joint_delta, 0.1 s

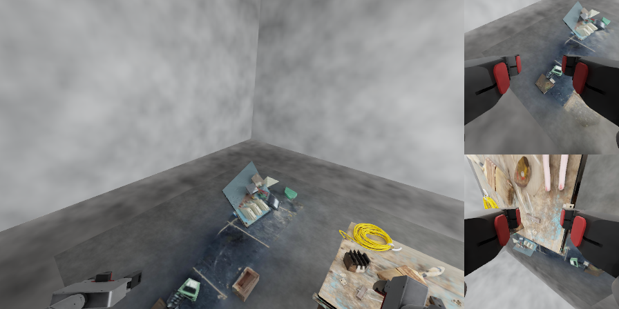R joints 104 -77 56 111 -14 -99 -19, 553 -523 65, 52 -30 -80, -59 56 -59, 106. L joints -82 -95 102 -102 20 50 -19, 702 437 -8, 74 4 -67, 2 -100 -3, 106. Torso joints 542. Base. Camera 121 1 824, 92 -2 -40, 0 -100 3

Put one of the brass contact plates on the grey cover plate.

R490469477500448476502500 B500500500
